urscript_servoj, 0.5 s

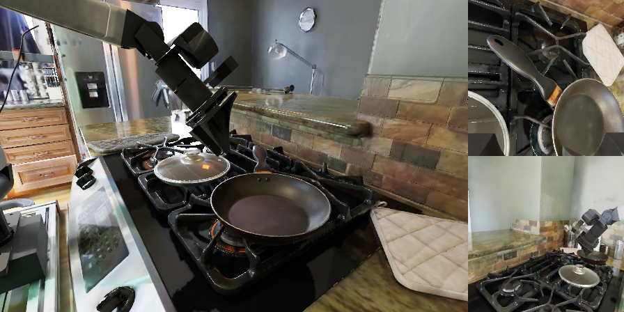R joints -11 98 81 -33 15 -23, 406 -143 146, 55 -38 -74, -3 -90 43, 37. Camera 167 -536 307, 53 77 -36, 82 -57 1
servoj([-0.1940, 1.7129, 1.4088, -0.5773, 0.2686, -0.3988])
rq_move(128)

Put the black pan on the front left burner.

servoj([-0.2110, 1.7306, 1.4507, -0.5880, 0.2641, -0.4275])
rq_move(124)
